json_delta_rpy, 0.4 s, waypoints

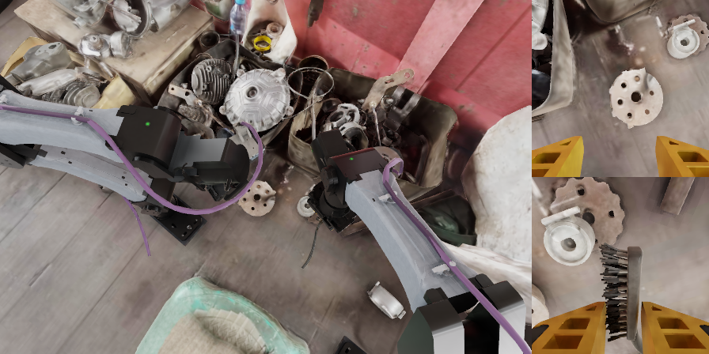R 212 -22 124, -1 -1 -100, -26 -97 1, 17. L 142 177 206, 47 -11 -88, -30 -95 -4, 43. Camera -9 -28 772, 30 24 -92, 62 -78 0

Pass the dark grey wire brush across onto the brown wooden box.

{"right": {"position": {"x": -3.8, "y": -1.2, "z": 22.1}, "rotation": {"roll": 0.0, "pitch": -0.1, "yaw": -10.9}, "grip": 0.00}, "left": {"position": {"x": -5.2, "y": -46.6, "z": -2.6}, "rotation": {"roll": -3.9, "pitch": -7.5, "yaw": 5.3}, "grip": 0.45}}
